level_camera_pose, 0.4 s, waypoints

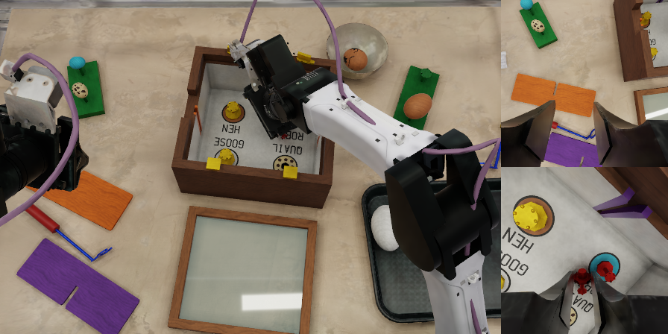R 47 819 445, -18 87 47, 85 -10 52, 22. L -272 653 307, 19 64 74, 97 1 -25, 48. Camera 855, 0 92 40, 100 0 0
R512705361482587547585490552022 L432663327519564574597501475048

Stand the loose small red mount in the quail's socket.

R512691357480588543586495551012 L442662319525553581593510466048
